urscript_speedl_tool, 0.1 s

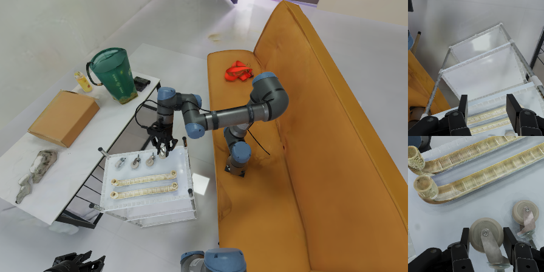R -203 851 420, -14 83 -54, -96 3 29, 40. L -350 726 -14, 9 94 33, -96 0 27, 45. Camera 1231, 0 85 52, 100 0 0

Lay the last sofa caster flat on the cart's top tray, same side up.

speedl(in_tool([0.000, 0.000, 0.000, 0.00, 0.03, 0.00]), a=5) # right
rq_move(254) # right
speedl(in_tool([0.000, 0.000, 0.000, 0.00, 0.00, 0.00]), a=5) # left
rq_move(126) # left
